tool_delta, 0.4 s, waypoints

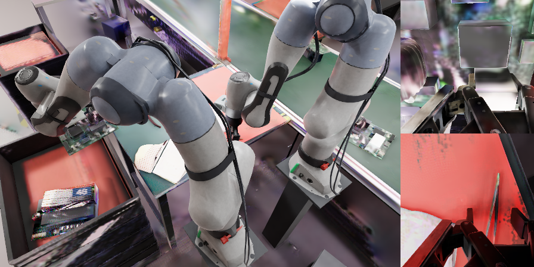R 143 922 758, 1 100 1, 11 1 -99, 53. L -534 794 718, -11 95 30, -79 10 -61, 44. Camera 940, 0 76 65, 100 0 0

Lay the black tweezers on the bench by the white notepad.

R498500503500499503500 L473557541495496509459
